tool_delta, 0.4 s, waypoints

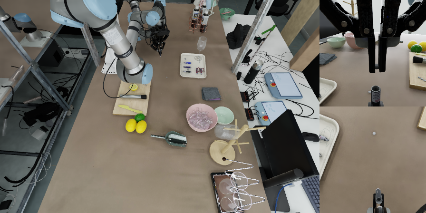R 6 809 1152, 0 100 0, -96 0 -27, 7. L 6 887 1156, 24 35 -91, -97 0 -26, 12. Camera 1011, 0 82 57, 100 0 0

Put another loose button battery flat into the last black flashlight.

R499500527500500500493 L500500500500501500488
